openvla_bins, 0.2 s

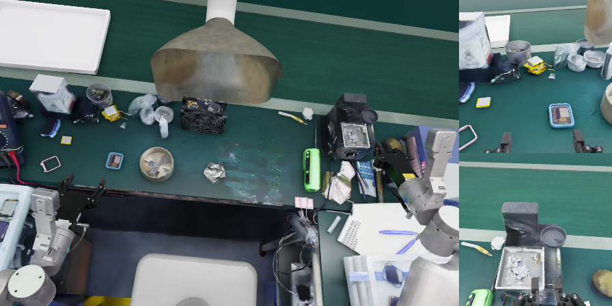R 381 -14 781, -8 -64 77, 99 0 11, 16. L -354 71 774, 8 -74 67, 99 16 5, 70. Camera 847, 11 -36 -93

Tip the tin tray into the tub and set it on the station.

128 126 132 128 128 129 57 129 128 128 128 128 128 255
